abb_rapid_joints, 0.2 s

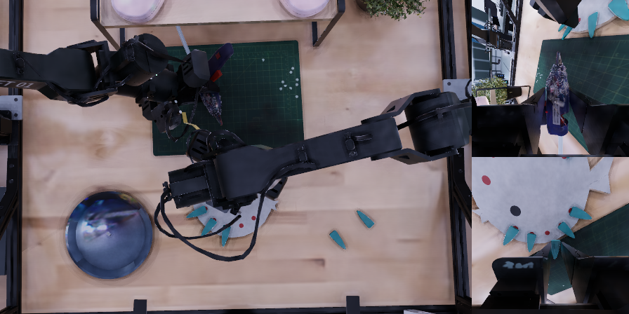R joints 13 137 114 -68 10 -49, -70 -4 40, 18 3 -98, 47 88 11, 14. L joints 12 97 40 14 11 81, 48 47 75, -4 -75 -66, -27 64 -72, 33. Camera -115 -5 844, 6 0 -100, -2 -100 0
T_ROB_R: MoveAbsJ [12.7,137.5,114.1,-67.7,10.0,-48.6], vmax, fine, tool0;
T_ROB_R: g_MoveTo 14.4;
T_ROB_L: MoveAbsJ [12.0,96.9,40.4,13.9,10.5,81.4], vmax, fine, tool0;
T_ROB_L: g_MoveTo 33.0;

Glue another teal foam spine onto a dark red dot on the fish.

T_ROB_R: MoveAbsJ [12.9,138.4,115.2,-69.0,8.7,-57.1], vmax, fine, tool0;
T_ROB_R: g_MoveTo 9.2;
T_ROB_L: g_MoveTo 0.0;
